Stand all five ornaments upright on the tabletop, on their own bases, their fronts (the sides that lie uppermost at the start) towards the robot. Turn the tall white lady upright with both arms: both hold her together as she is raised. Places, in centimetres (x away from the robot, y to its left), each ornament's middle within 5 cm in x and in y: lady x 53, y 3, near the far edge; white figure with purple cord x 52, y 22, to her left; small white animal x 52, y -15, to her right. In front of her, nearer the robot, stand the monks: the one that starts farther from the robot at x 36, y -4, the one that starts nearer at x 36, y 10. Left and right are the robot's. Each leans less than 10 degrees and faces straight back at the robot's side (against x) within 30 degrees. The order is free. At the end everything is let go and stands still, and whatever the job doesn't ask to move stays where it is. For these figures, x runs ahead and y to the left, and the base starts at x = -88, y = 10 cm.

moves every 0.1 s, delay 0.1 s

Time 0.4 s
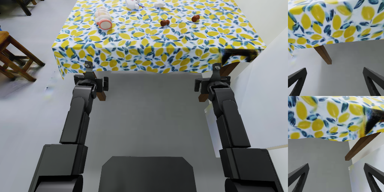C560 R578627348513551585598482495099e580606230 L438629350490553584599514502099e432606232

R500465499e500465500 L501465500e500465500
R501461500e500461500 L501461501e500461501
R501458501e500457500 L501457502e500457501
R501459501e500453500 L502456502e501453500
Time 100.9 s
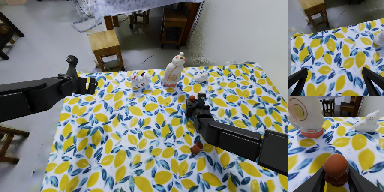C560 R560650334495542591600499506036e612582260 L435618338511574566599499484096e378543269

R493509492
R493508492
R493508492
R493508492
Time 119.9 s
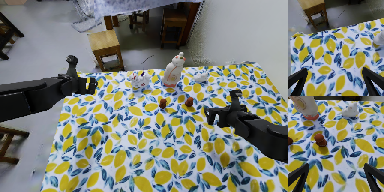C560 R578627310489571569599502514099e637551250 L435618338511574566599499484096e378543269

R531480503500501498500
R515487502
R512488503500500500500
R511488503
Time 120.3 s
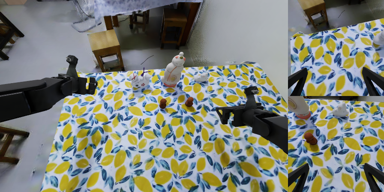C560 R587623309491573568599500513099e642541246 L435618338511574566599499484096e378543269

R516487502500501499500
R515489503
R511490503
R510490503500500500500
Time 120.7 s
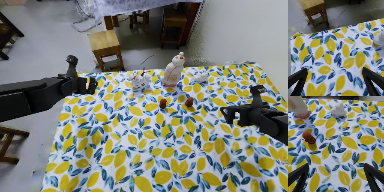C560 R591621309490574566599501514099e643537244 L435618338511574566599499484096e378543269

R511490503
R511490504
R510493504
R509494503
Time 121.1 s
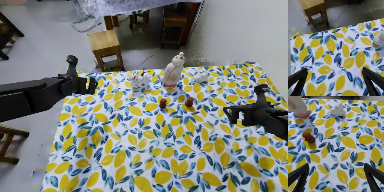C560 R592619308489575566599502515099e644534243 L435618338511574566599499484096e378543269

R508495504
R508495504
R506496504
R506495504
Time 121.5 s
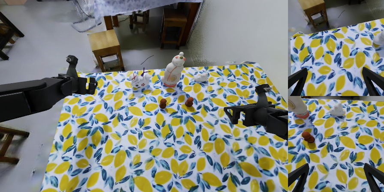C560 R593619308489575566599502515099e644534242 L435618338511574566599499484096e378543269

R506495503
R505496503
R503497502
R500498502
R500498501
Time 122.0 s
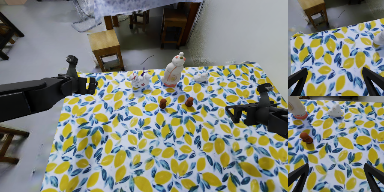C560 R594619309490574566599501514099e644533242 L435618338511574566599499484096e378543269

hold
hold
hold
hold
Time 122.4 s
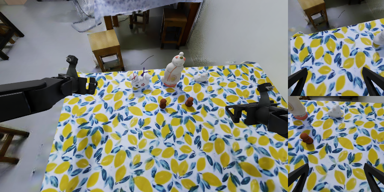C560 R594618309490574566599501514099e644533242 L435618338511574566599499484096e378543269

hold
hold
hold
hold
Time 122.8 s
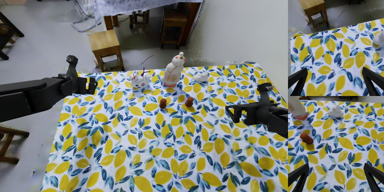C560 R594618309490574566599501514099e644533242 L435618338511574566599499484096e378543269

hold
hold
hold
hold
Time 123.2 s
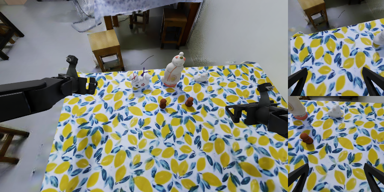C560 R594618309490574566599501514099e644533242 L435618338511574566599499484096e378543269

done
